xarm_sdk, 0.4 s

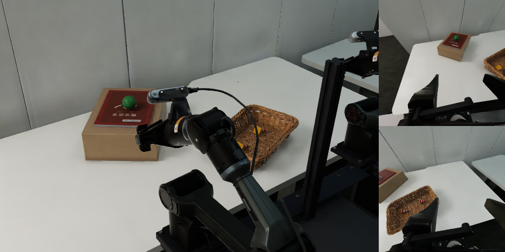R 105 -341 274, 83 -16 -53, -24 -97 -9, 101. L 109 295 278, 84 -5 -54, -12 -99 -10, 101. Camera -592 705 805, 70 -48 -53, -57 -82 0
right.set_servo_cartesian([104.9, -340.9, 274.0, -170.4, -57.4, -22.2])
right.set_gripper_position(845)
left.set_servo_cartesian([108.6, 295.1, 277.7, -169.4, -56.8, -16.1])
left.set_gripper_position(850)

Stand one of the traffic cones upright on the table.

right.set_servo_cartesian([121.1, -327.9, 251.4, -161.3, -46.9, -31.4])
right.set_gripper_position(383)
left.set_servo_cartesian([139.5, 285.8, 270.4, -174.7, -45.9, -15.5])
left.set_gripper_position(633)
